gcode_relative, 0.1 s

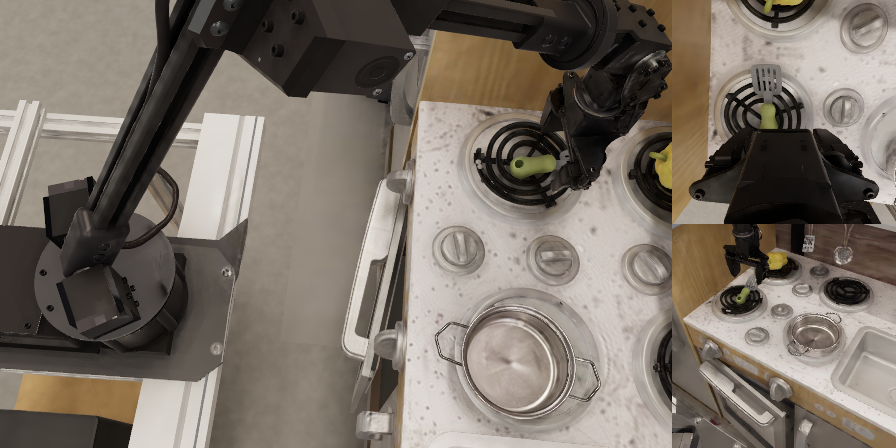R 366 161 90, 5 4 -100, 11 -99 -4, 51. Camera 177 -125 567, -2 39 -92, 100 6 0

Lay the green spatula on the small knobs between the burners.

G91 G1 X0.9 Y2.1 Z-3.3 A-0.1 B0.2 C-0.4 S50.6
